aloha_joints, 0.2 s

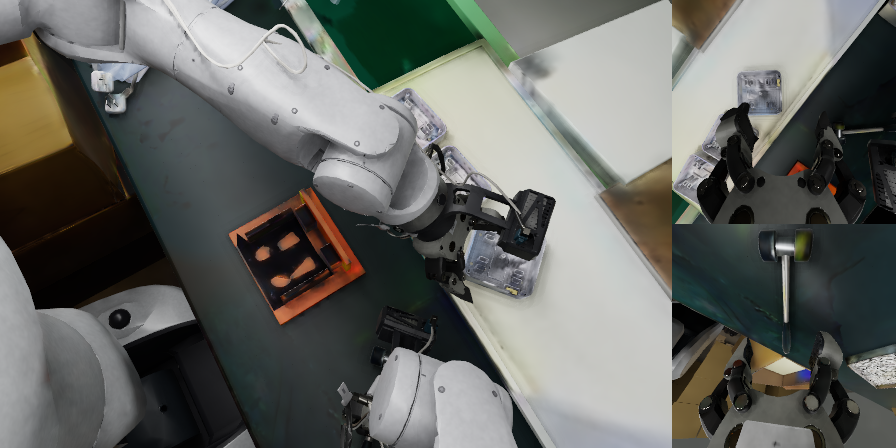R joints 8 -42 -30 -108 3 17 67, 305 -214 90, -15 -2 -99, 67 -73 -9, 84. L joints 19 -78 -8 -74 26 9 -40, 509 -107 147, 41 -53 -74, -79 -62 0, 83. Camera 278 -148 767, 15 27 -95, 87 -49 0
[0.337, -1.362, -0.137, -1.292, 0.448, 0.155, -0.696, 0.69, 0.145, -0.728, -0.528, -1.882, 0.049, 0.290, 1.170, 0.69]

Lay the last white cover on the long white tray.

[0.334, -1.352, -0.140, -1.307, 0.446, 0.161, -0.702, 0.70, 0.145, -0.728, -0.528, -1.882, 0.049, 0.290, 1.170, 0.70]
